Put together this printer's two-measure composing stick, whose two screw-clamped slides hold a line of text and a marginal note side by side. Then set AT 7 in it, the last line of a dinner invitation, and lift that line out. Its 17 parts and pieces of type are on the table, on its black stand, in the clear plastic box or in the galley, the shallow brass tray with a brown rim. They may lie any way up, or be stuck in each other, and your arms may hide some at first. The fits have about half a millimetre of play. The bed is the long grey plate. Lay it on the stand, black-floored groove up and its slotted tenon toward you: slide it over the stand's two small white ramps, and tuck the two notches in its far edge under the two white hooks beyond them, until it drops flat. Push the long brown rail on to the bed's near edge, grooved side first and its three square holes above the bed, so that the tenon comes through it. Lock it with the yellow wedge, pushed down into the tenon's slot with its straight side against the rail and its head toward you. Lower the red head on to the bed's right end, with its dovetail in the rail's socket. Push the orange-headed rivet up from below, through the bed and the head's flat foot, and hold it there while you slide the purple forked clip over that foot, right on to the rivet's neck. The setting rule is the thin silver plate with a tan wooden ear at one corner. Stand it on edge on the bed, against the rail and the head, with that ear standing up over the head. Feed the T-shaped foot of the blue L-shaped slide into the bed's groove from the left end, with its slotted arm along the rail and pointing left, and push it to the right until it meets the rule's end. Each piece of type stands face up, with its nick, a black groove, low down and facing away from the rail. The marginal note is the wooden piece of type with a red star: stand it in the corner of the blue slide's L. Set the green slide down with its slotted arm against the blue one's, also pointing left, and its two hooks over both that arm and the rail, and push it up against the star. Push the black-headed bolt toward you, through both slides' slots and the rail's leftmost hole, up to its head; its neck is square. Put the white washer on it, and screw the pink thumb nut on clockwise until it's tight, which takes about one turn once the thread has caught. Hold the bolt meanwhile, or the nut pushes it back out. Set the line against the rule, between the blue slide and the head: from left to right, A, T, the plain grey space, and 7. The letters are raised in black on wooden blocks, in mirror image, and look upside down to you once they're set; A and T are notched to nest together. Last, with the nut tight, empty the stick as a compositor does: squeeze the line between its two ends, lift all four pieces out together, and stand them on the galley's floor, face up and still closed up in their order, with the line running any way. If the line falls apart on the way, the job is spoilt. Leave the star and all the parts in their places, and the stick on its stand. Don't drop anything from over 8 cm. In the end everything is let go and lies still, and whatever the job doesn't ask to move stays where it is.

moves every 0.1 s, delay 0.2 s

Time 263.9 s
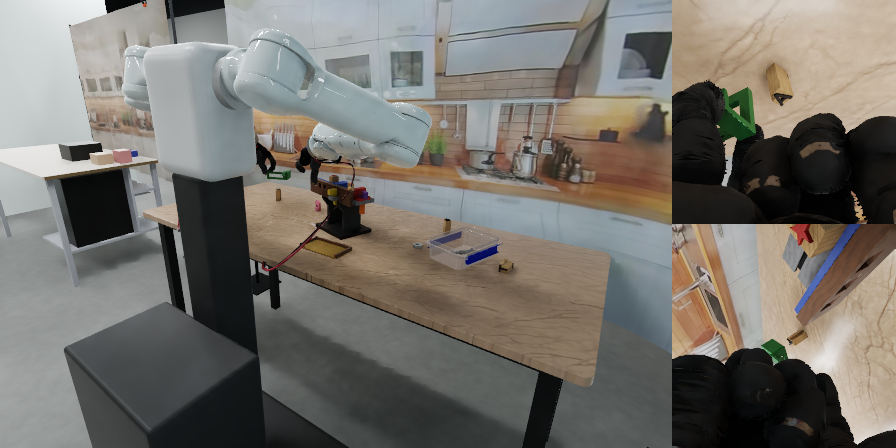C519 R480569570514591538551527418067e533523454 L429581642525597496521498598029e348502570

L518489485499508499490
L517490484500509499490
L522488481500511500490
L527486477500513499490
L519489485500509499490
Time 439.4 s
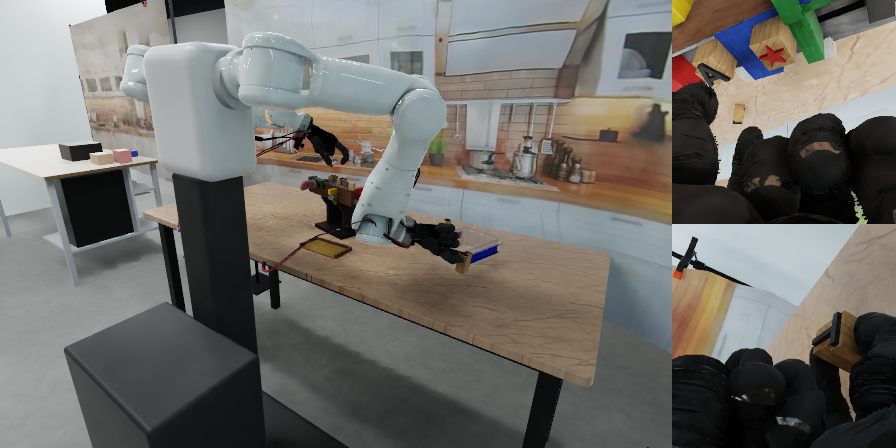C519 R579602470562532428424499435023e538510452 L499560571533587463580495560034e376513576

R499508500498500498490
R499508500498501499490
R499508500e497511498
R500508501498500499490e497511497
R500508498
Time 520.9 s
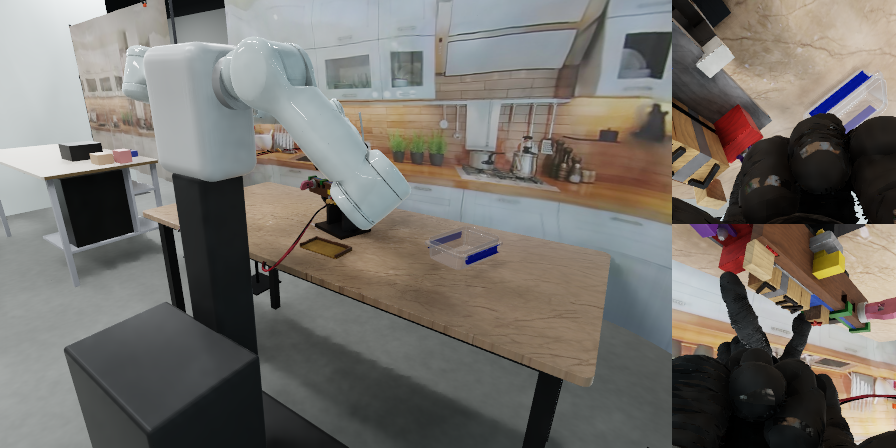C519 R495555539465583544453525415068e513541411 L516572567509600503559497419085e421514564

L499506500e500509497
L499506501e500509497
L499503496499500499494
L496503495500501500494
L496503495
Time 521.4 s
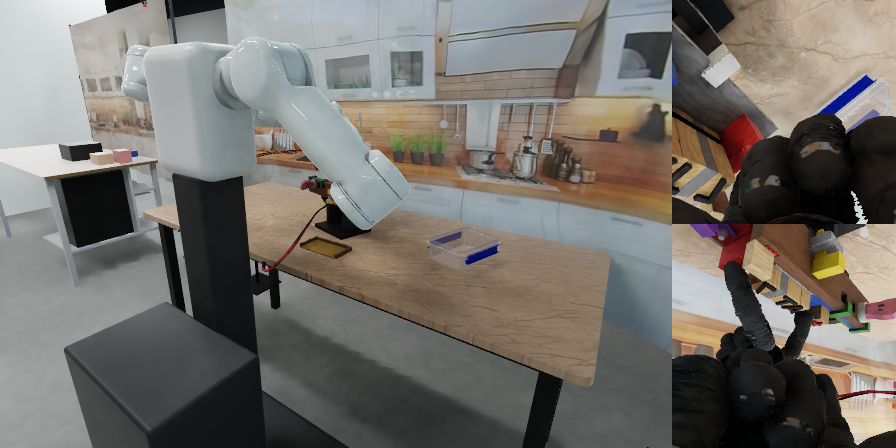C519 R495555539465583544453525415068e513541411 L516573567509600504559498419084e421517563

L498503497
L499503497
L499504497
L499504497
L499503497
L499503497
L499503497
L499504497
L499504497
L499503497
L499503497
L499503497
L497502495
L495501493
L494501493
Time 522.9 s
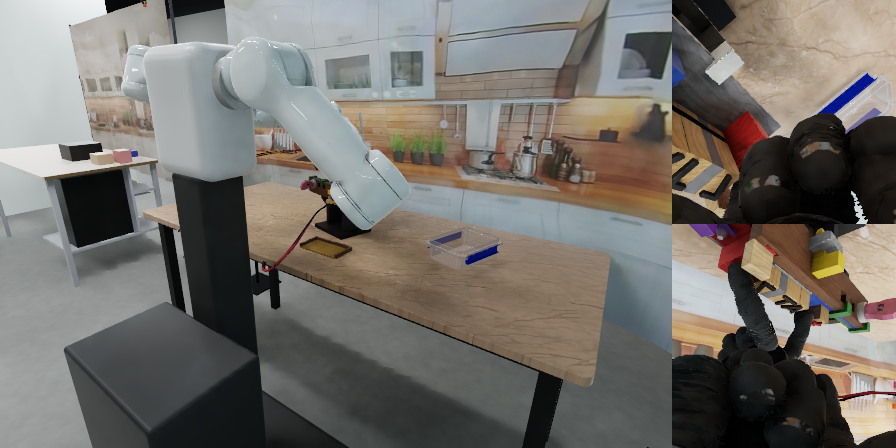C519 R495555539465583544453525415068e513541411 L515573566509599505559499419081e419518564

L496500496499500500492
L497500497499500500492
L497501499500500500491
L497501498500500500494
L498501498
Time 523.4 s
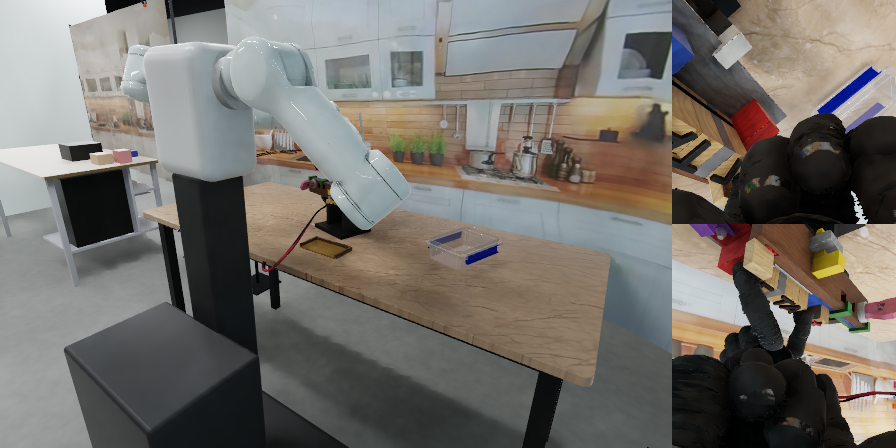C519 R495555539465583544453525415068e513541411 L513573564509600504558498419069e417519565

L499501499
hold
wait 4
L500501500500499501500
L500500500
L501499501499499501500
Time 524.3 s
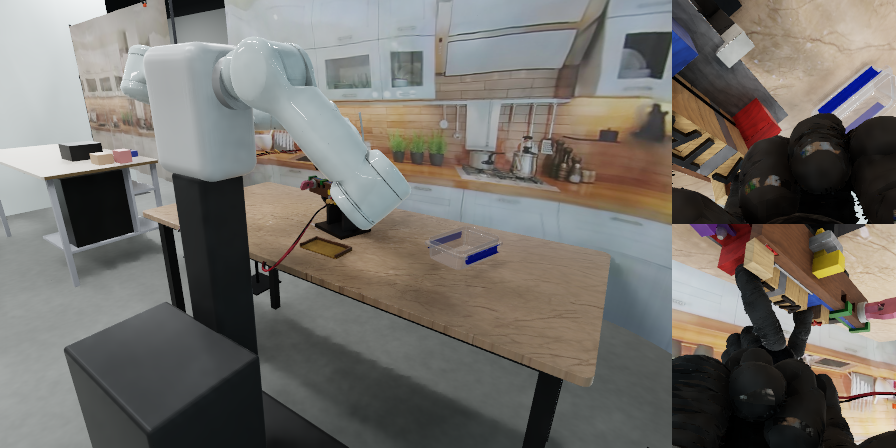C519 R495555539465583544453525415068e513541411 L513573564509600504559498419069e416520565

L501499501
L501496501499499502500
L501494501
L502492502499500502500
L503491502
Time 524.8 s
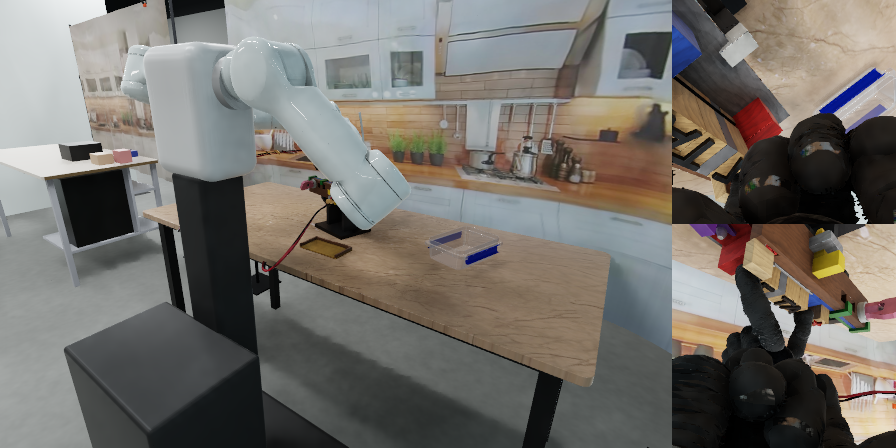C519 R495555539465583544453525415068e513541411 L513573564506600502560498420068e418518565

L503493503
L502495502
L502497502
L502497501
L502497502
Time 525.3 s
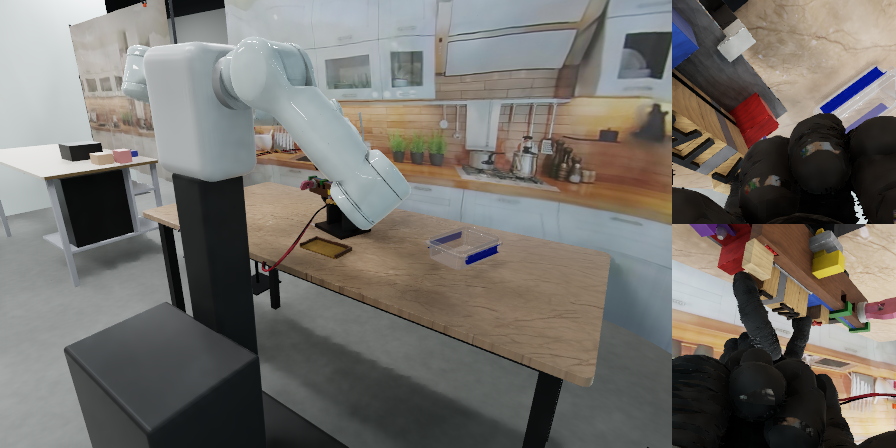C519 R495555539465583544453525415068e513541411 L513571564504600501559498420068e419516565

L502497502
L501497501
L501498501
hold
hold
hold
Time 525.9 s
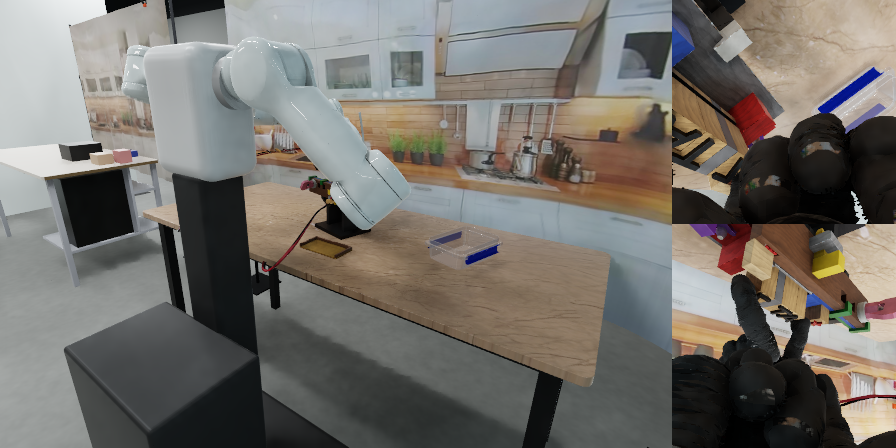C519 R495555539465583544453525415068e513541411 L513570564505600501560498420068e419515565

hold
L500497500
L500494501
L500492501
L499492501501499500500
L499492500
L499491500
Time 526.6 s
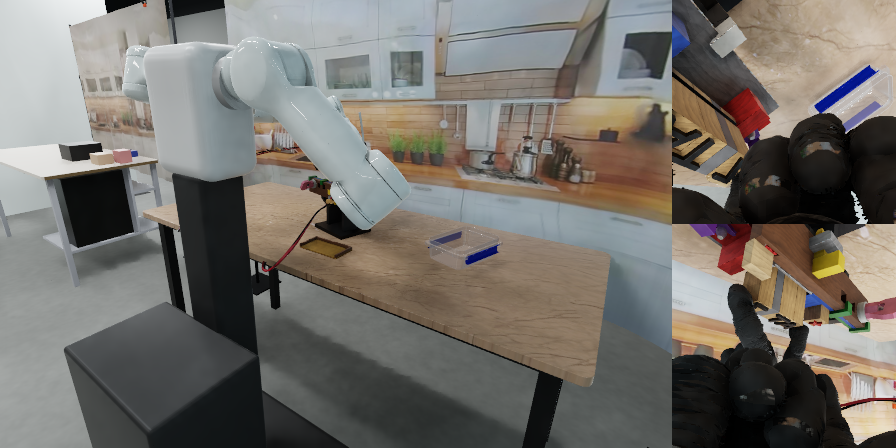C519 R495555539465583544453525415068e513541411 L514568565505600501561497421068e419513566

L499491500
L499491500501500499500
L499492501
L499491500
L499495501
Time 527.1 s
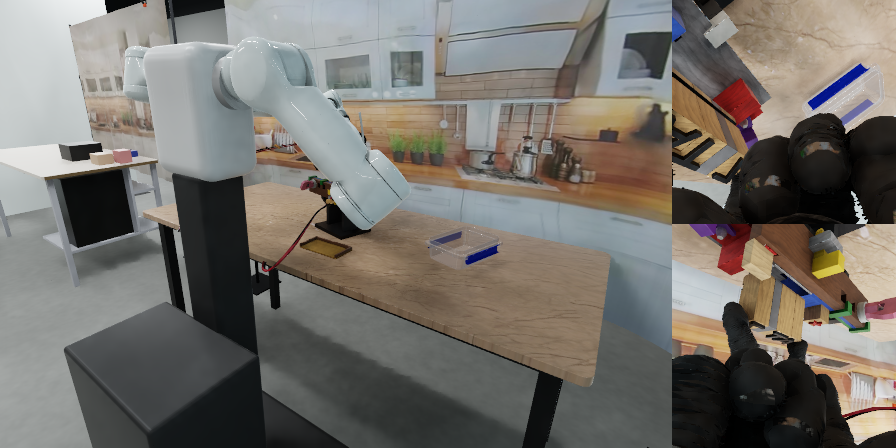C519 R495555539465583544453525415068e513541411 L513562564506600501561497421068e417509569

L499499501
hold
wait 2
R498511490501498500500
R496522480502496500500
R497523481500497501500
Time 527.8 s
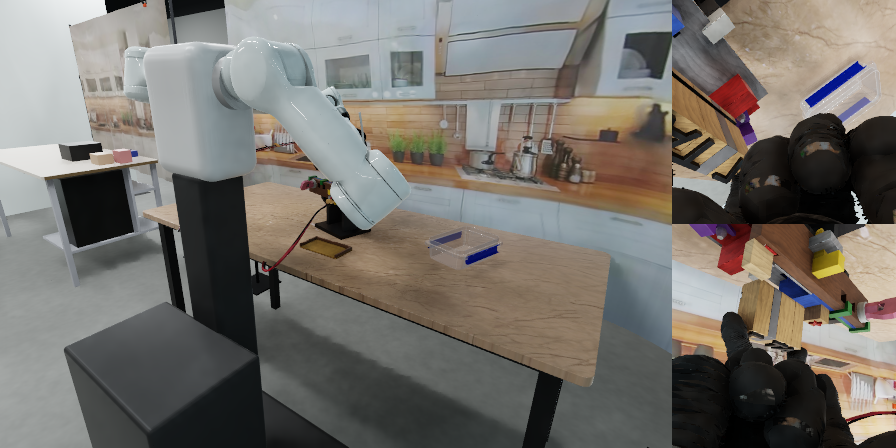C519 R494556538464582546454527415068e513539408 L513561565506600502561498421068e416508569

R497525481500497501500
R496526478502495500500
R496531475501494501500
R496531475501494501500 L495496500
R496532474501494501500 L490492500
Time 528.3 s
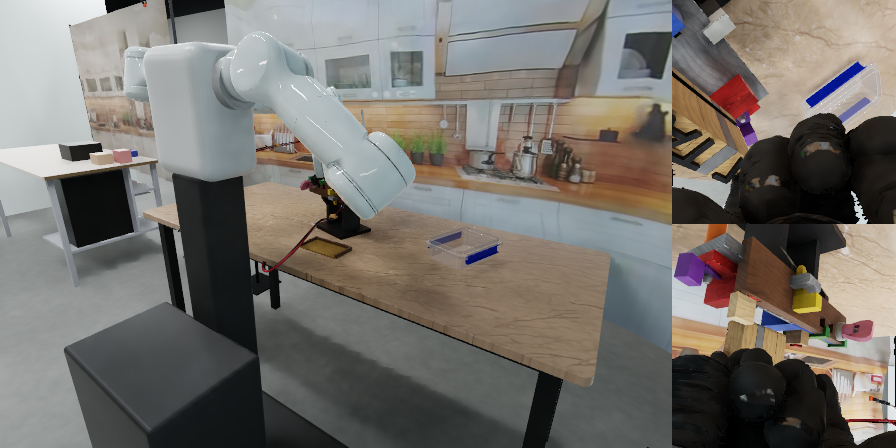C519 R492567528459579546461531413068e512531398 L513561565506600502561498421068e415507570

R496530475501494501500 L488491501
R496530475502494500500 L484494495502499500500
R496530475503494500500 L480497488501498500500
R495531475501494501500 L478498486
R495530476501494501500 L483501482500498500500
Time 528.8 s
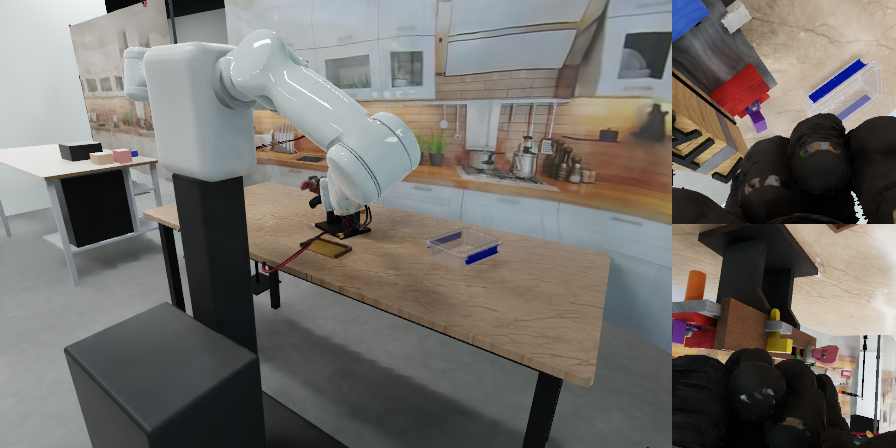C519 R489581517454575546471537411068e512524393 L507558562506600502562498422068e408506573

R495530476502494501500 L487502477500497500500
R495529476502495501500 L489503475
R496527477501496501500 L491504471500498499500
R495527478501497501500 L491505467500496499500e487525496
R497518485 L493503476e492523495
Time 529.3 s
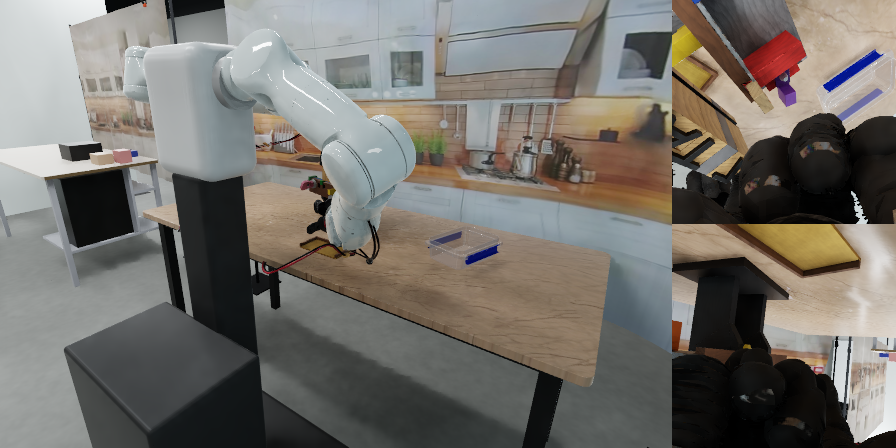C519 R487595505448573544480540411068e510525392 L500560551506600503566499425068e398510575

R498508494 L494507476498498500500
L493512472499495500500
L494509477
L494516482500498500500
L496525483500496499500e493524491
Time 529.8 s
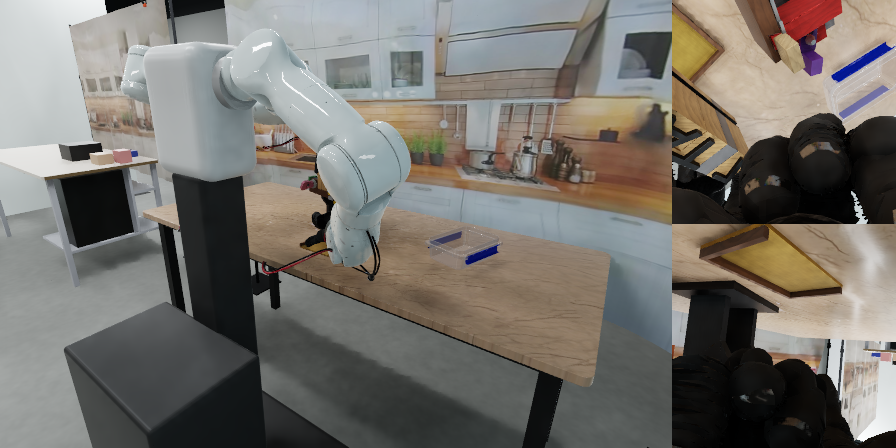C519 R486599502447573544481540411068e509526391 L497564537506600503571498430068e393519573

L494521485e494523491
L497522489498497500500
L499529493499496499500
L497524493
L497525495499497501500e496521488
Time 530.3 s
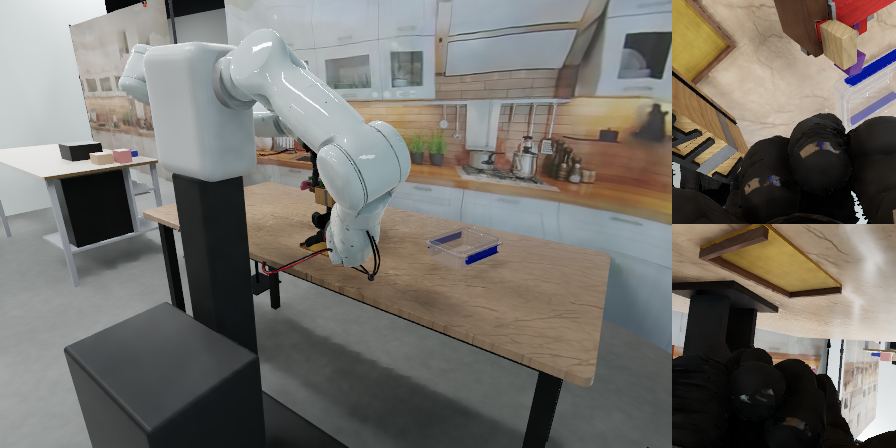C519 R486599502447573544481540411068e509526391 L495575533507600504575497434068e391527570

L500531499500496500500e495525485
L498525495498497501500
L499524496498497501500
L500528498500497499500
L498526498e496517487
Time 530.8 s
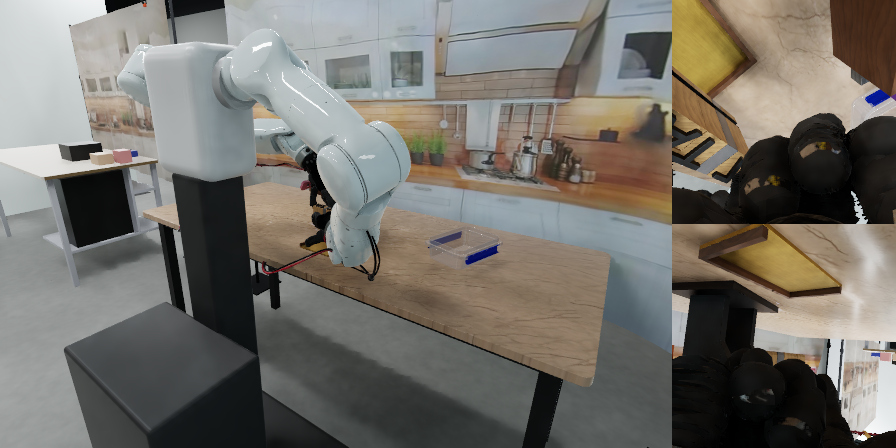C519 R486599502447573544481540411068e509526391 L495588532507600503578497437068e389535565

L498521497e497517487
L501518497498498500500
L500517498
L500514499
L500510499
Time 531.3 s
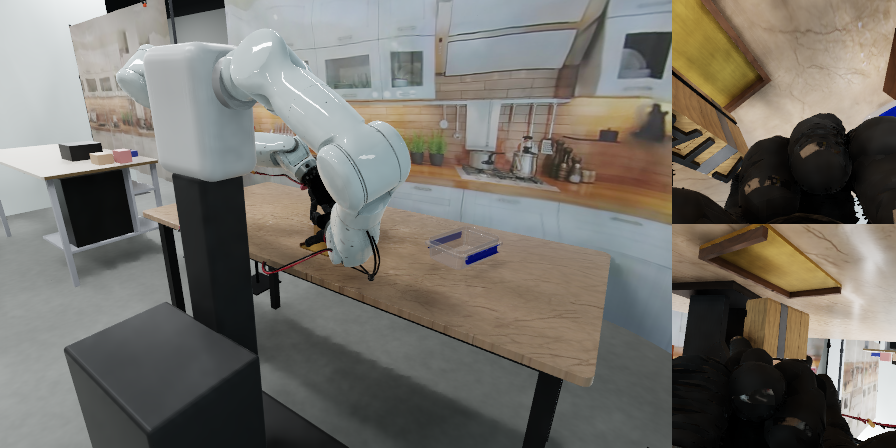C519 R486599502447573544481540411068e509526391 L494599531506600503579497439068e387541561

L500508499e500509492
L501507500e500510491
L501507498
L501507499
L501507500
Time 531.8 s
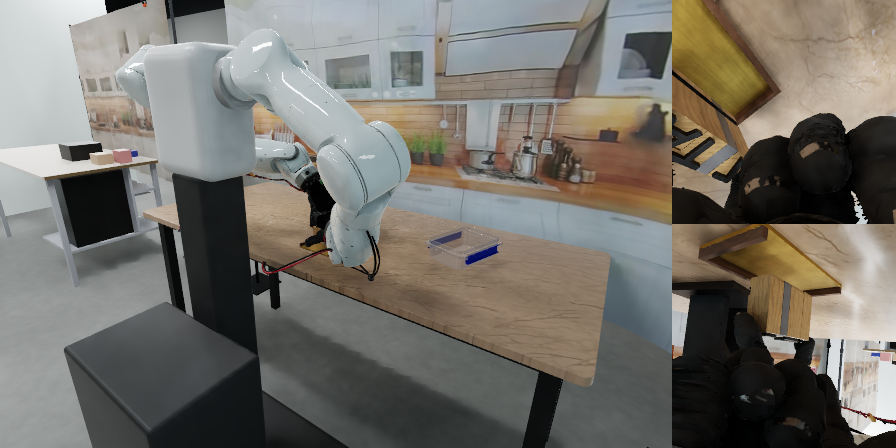C519 R486599502447573544481540411068e509526391 L494603531506600503579497439068e387543559

L501505500
L501503500
hold
hold
hold
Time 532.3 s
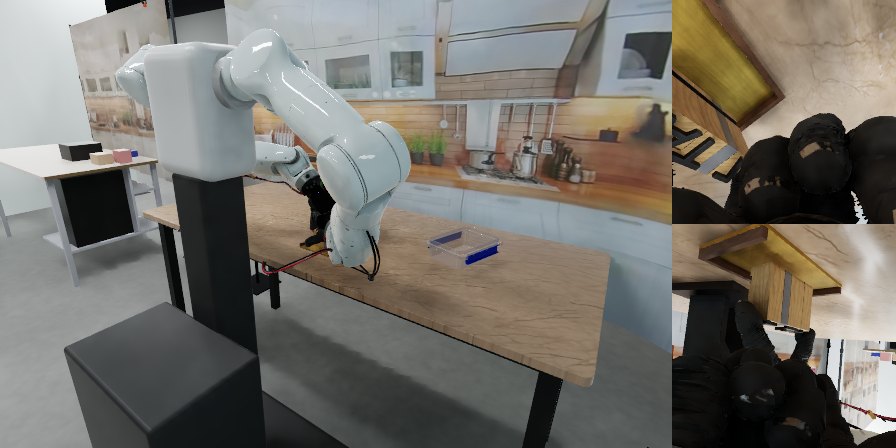C519 R486599502447573544481540411068e509526391 L494605531506600503580497439068e388544558

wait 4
L500502500
L500505500
L500506500500500501500
L500506500
L500505500e501505494
L500503500e500506494
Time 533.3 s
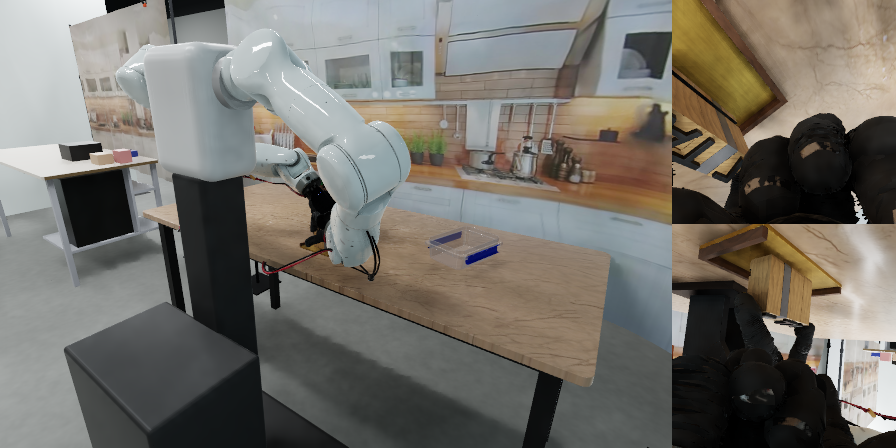C519 R486599502447573544481540411068e509526391 L494607531506600503580497439068e388544557

L500502499
L500502500
hold
hold
hold
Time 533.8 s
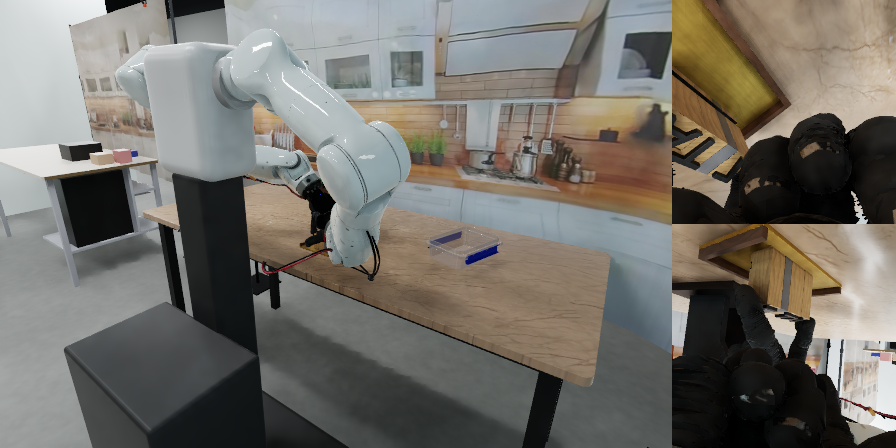C519 R486599502447573544481540411068e509526391 L494609531506600503579497439068e388546556

hold
hold
L500502500
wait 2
L499502500
L499502500
L499501500
L499501500
L499502500
L499502500
L499501500
L499501500
L499502500
L499501500
L499501500
L499502502501500501510
L500503504501500501510
L501503504500500501511
L503499502499500500508
L502498501
L501497500
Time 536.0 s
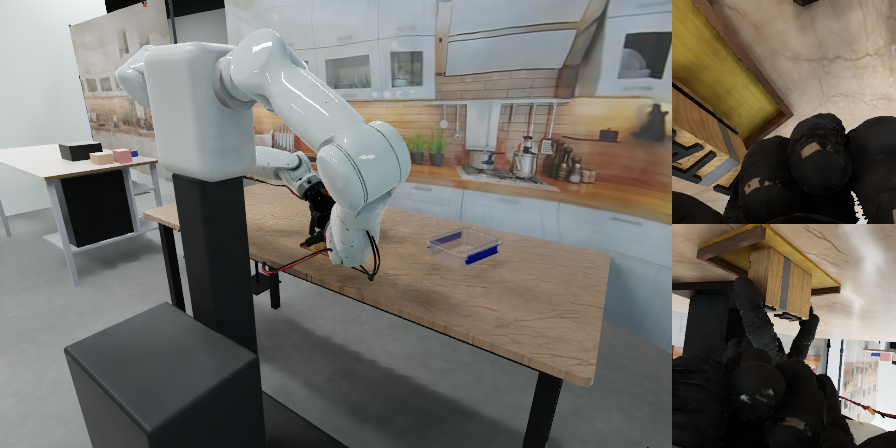C519 R486599502447573544481540411068e509526391 L494610533504600504580499440080e389546556

L501494500
L501490499
L502488500
L502488500
L501487500
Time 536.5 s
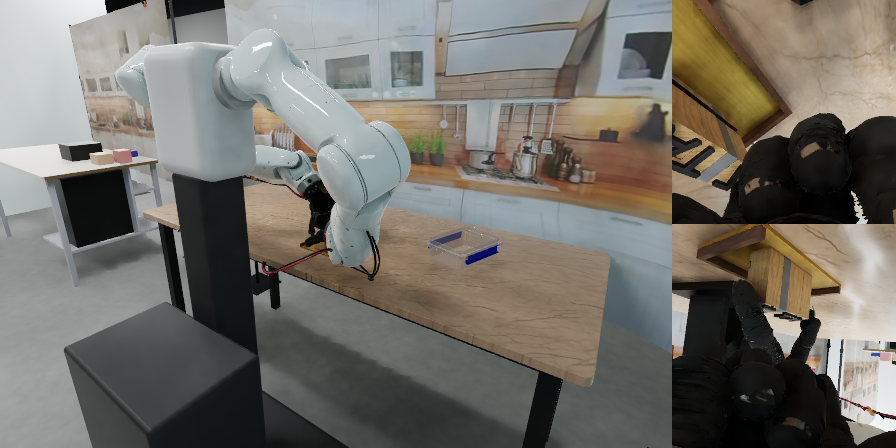C519 R486599502447573544481540411068e509526391 L494608532504600503580499440080e389545556

L501486500
L501486500
L501487499
L499480497
L497472495
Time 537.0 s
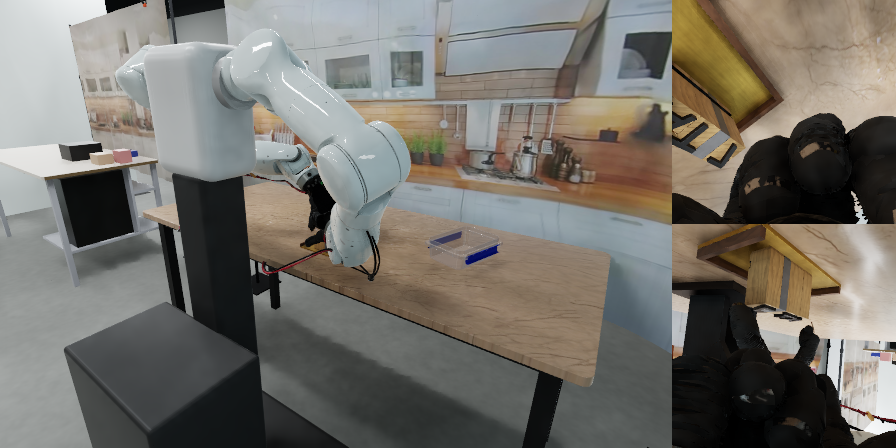C519 R486599502447573544481540411068e509526391 L494604532504600503580499440080e388545557

L497468494
L497469494e496489511
L499481497e498489511
L500492502
L500497500
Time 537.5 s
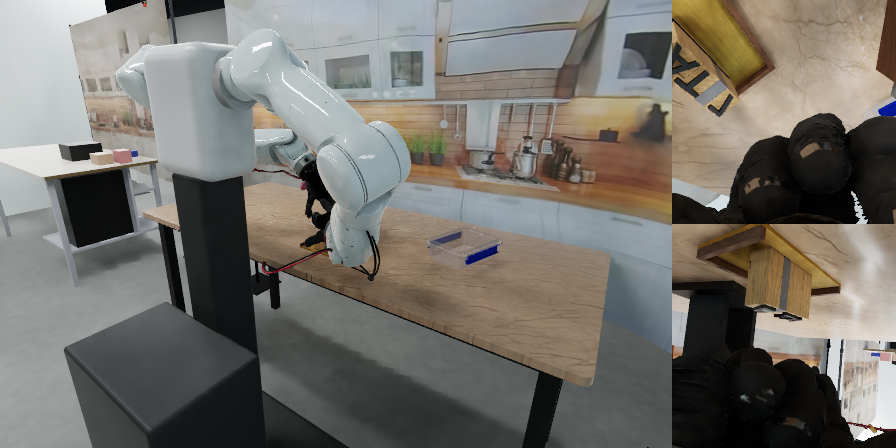C519 R486599502447573544481540411068e509526391 L493592530504600503580498440080e386543559

L501497499
L501497499
L501497499
L501498499
hold
hold
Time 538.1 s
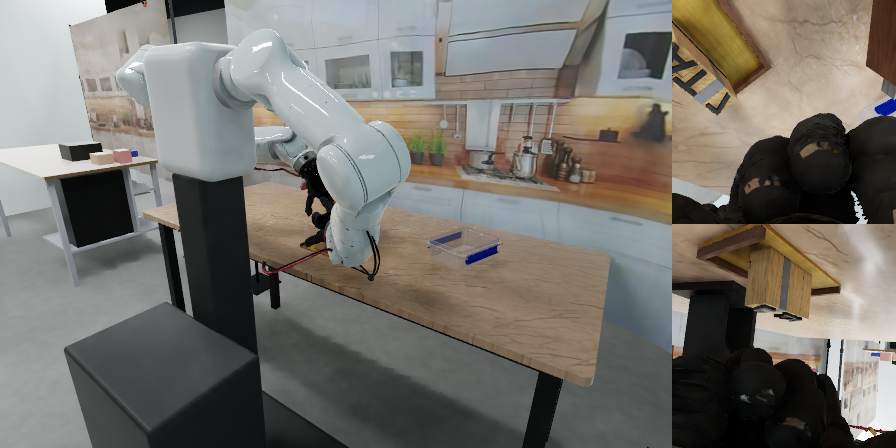C519 R486599502447573544481540411068e509526391 L493591530505600503580498440080e386542560

hold
hold
hold
hold
hold
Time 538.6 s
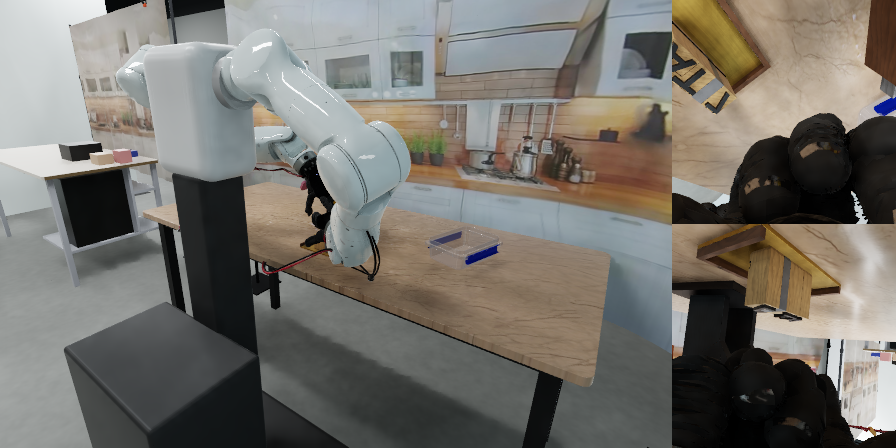C519 R486599502447573544481540411068e509526391 L493591530505600503580498440080e386542560

hold
hold
hold
hold
hold
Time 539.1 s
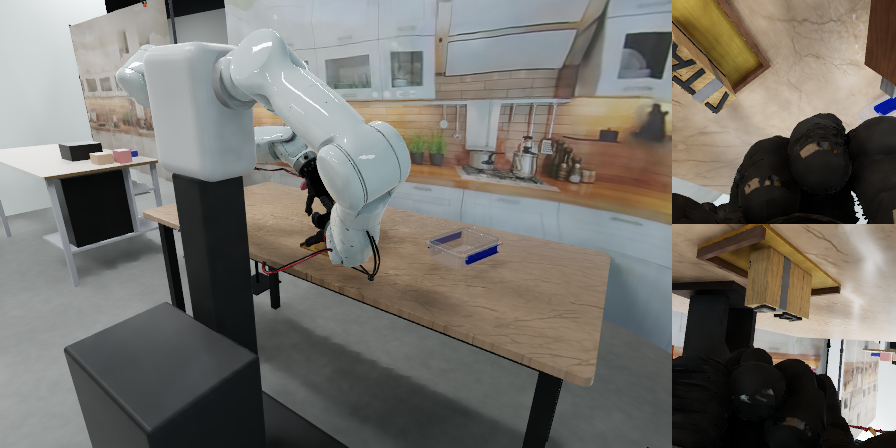C519 R486599502447573544481540411068e509526391 L493591530505600503580498440080e386542560

hold
hold
hold
hold
hold
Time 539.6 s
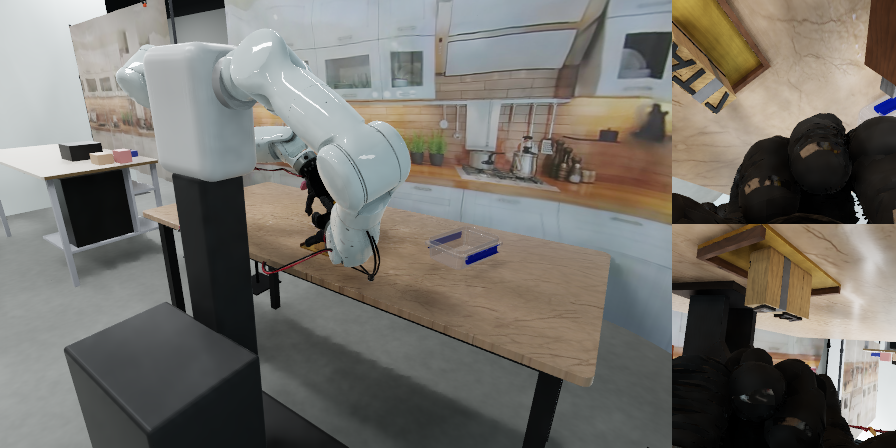C519 R486599502447573544481540411068e509526391 L493591530505600503580498440080e386542560

done
